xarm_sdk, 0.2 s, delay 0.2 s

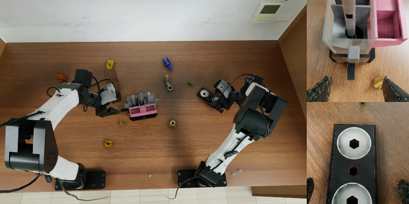R 375 -367 27, 40 51 -76, 80 -60 2, 93. L 298 108 109, 9 -68 -73, -99 -17 3, 58. Camera -46 -36 878, 43 -2 -90, -2 -100 2
right.set_servo_cartesian([375.3, -366.9, 27.4, 178.6, -40.3, 54.2])
right.set_gripper_position(843)
left.set_servo_cartesian([297.8, 107.8, 109.2, 177.7, -42.9, -78.8])
left.set_gripper_position(521)

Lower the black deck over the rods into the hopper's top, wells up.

right.set_servo_cartesian([374.6, -362.3, 18.0, 180.0, -40.1, 52.8])
right.set_gripper_position(849)
left.set_servo_cartesian([299.9, 114.7, 133.6, 180.4, -44.4, -80.7])
left.set_gripper_position(527)
